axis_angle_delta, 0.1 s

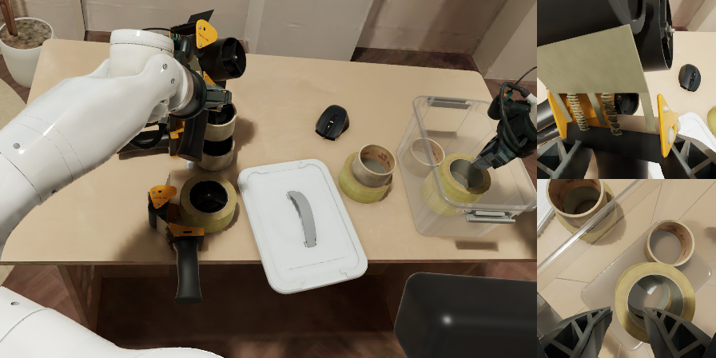R 540 -328 184, 17 18 -97, 78 -62 2, 34. L 557 216 229, 59 -31 -75, -18 -95 25, 41. Camera -33 203 853, 57 -14 -81, 0 -99 17

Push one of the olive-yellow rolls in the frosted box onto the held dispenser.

right position: -0.6 -0.1 -0.5; rotation: 0.15 0.99 0.04 1.3; gripper: 3.3
left position: 0.0 0.0 0.0; gripper: 0.0
